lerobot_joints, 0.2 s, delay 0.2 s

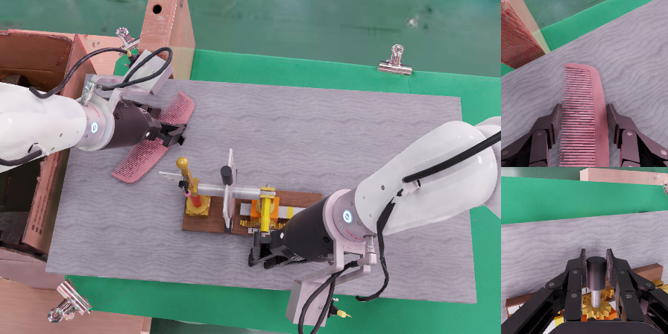R joints -46 75 37 79 -25 -42 -70, 359 -3 207, -8 41 -91, 0 91 41, 21. L joints 65 -57 -64 -68 83 36 -95, 597 178 182, 44 -25 -86, -48 -88 0, 52. Camera 232 3 990, 34 3 -94, 8 -100 0
{"right_j1.pos": -46.3, "right_j2.pos": 75.4, "right_j3.pos": 37.2, "right_j4.pos": 78.7, "right_j5.pos": -24.9, "right_j6.pos": -41.8, "right_j7.pos": -70.0, "right_grip.pos": 22, "left_j1.pos": 64.6, "left_j2.pos": -57.4, "left_j3.pos": -63.9, "left_j4.pos": -68.4, "left_j5.pos": 83.1, "left_j6.pos": 36.0, "left_j7.pos": -95.4, "left_grip.pos": 54}

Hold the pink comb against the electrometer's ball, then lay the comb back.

{"right_j1.pos": -46.3, "right_j2.pos": 75.4, "right_j3.pos": 37.2, "right_j4.pos": 78.7, "right_j5.pos": -24.9, "right_j6.pos": -41.8, "right_j7.pos": -70.0, "right_grip.pos": 11, "left_j1.pos": 65.1, "left_j2.pos": -57.4, "left_j3.pos": -64.2, "left_j4.pos": -68.0, "left_j5.pos": 82.8, "left_j6.pos": 35.8, "left_j7.pos": -94.7, "left_grip.pos": 76}
